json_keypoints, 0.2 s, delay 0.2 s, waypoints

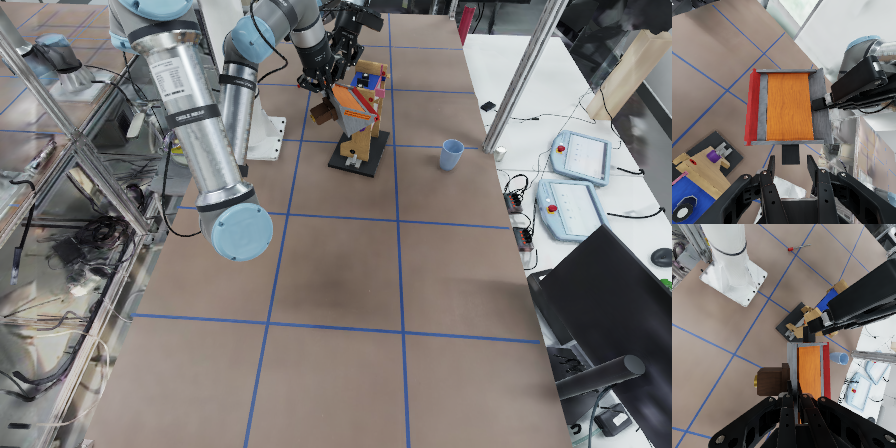R 349 -323 453, 23 20 -95, 84 46 30, 7. L 356 -208 440, -28 -48 -83, -76 -42 50, 52. Camera 414 -1141 1008, -3 58 -82, 100 6 0
{"right": {"points": [321.9, -347.6, 567.6, 337.7, -329.4, 449.3, 360.5, -316.9, 457.4]}, "left": {"points": [390.4, -150.5, 539.7, 329.1, -223.1, 458.1, 383.3, -192.9, 422.0]}}

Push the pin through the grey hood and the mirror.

{"right": {"points": [321.9, -347.9, 567.6, 340.6, -327.7, 450.4, 357.3, -318.5, 456.3]}, "left": {"points": [371.1, -85.0, 559.7, 329.2, -163.3, 471.4, 376.3, -119.6, 439.5]}}
